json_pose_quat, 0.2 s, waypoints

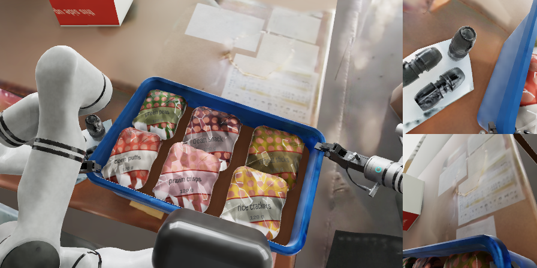R 445 -230 166, 45 64 -63, -4 -69 -73, 23. L 233 315 155, 35 -23 -91, 25 -91 32, 20. Camera 1 -2 952, 45 9 -89, 27 -96 3
{"right": {"position": [0.445, -0.230, 0.166], "rotation": [0.380, -0.896, 0.109, -0.204], "gripper": 0.023}, "left": {"position": [0.233, 0.315, 0.155], "rotation": [0.142, 0.966, 0.150, 0.157], "gripper": 0.020}}

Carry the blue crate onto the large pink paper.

{"right": {"position": [0.435, -0.230, 0.155], "rotation": [0.382, -0.898, 0.112, -0.189], "gripper": 0.000}, "left": {"position": [0.225, 0.314, 0.152], "rotation": [0.146, 0.966, 0.153, 0.149], "gripper": 0.000}}
